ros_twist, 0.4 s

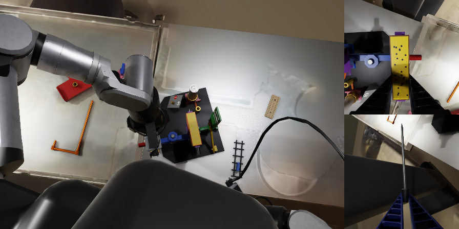R 73 -128 160, -22 76 -61, 59 -40 -70, 13. L 258 118 141, -24 -13 -96, -54 84 2, 30. Camera 140 -1 973, 23 9 -97, 35 -94 0

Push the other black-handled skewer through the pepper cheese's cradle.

right_twist: {linear: {x: 0.000, y: 0.000, z: 0.000}, angular: {x: 0.00, y: 0.00, z: 0.00}}
right_gripper: {position: 0.000}
left_twist: {linear: {x: -0.045, y: -0.019, z: 0.000}, angular: {x: -0.02, y: 0.00, z: 0.67}}
left_gripper: {position: 0.000}
